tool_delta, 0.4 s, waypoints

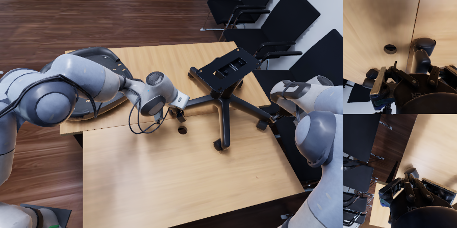R 637 826 529, -1 100 10, -85 4 -53, 14. L 159 849 555, 45 88 15, -24 -4 97, 88. Camera 912, 10 84 54, 99 -12 0

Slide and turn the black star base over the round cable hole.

R508504518494496499501 L514501500509505491500
